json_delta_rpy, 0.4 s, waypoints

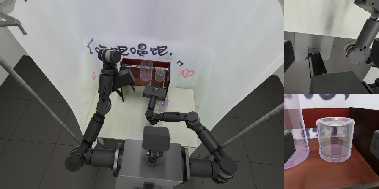R 601 -22 354, 99 -15 -6, -15 -99 -1, 85. L 388 174 479, -6 -35 -93, 24 -91 33, 85. Camera -183 49 1310, 56 3 -83, 9 -100 2

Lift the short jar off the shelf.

{"right": {"position": {"x": 7.4, "y": 4.8, "z": 7.4}, "rotation": {"roll": -1.0, "pitch": -2.0, "yaw": 0.5}, "grip": 1.00}, "left": {"position": {"x": -0.1, "y": -0.1, "z": -0.1}, "grip": 1.00}}
